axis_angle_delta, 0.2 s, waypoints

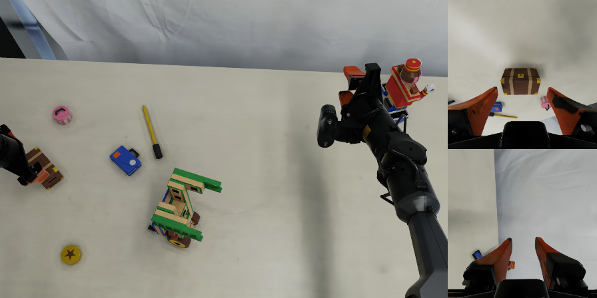R 487 -255 297, 91 20 -35, 36 1 93, 47. L 401 422 77, 20 -16 -97, 69 72 2, 99. Camera -17 -42 989, 46 2 -89, 4 -100 0

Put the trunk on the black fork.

right gripper: 4.6
left position: -0.3 -0.1 -0.4; rotation: -0.59 0.79 0.19 1.1; gripper: 10.0
